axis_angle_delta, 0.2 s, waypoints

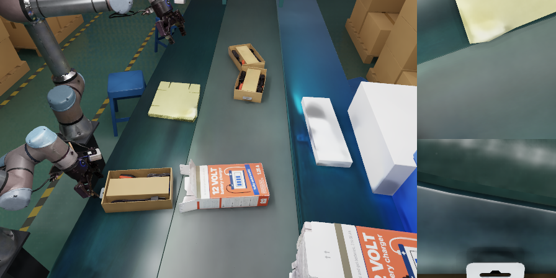R 283 -35 63, 36 7 -93, -20 98 0, 88. L 509 512 423, 47 -17 -87, 35 94 0, 87. Camera 789 -594 961, -10 70 -71, 99 14 0

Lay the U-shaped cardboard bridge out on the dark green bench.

right position: 3.9 0.8 6.7; rotation: -0.16 0.99 0.00 4.3; gripper: 8.8
left gripper: 8.8
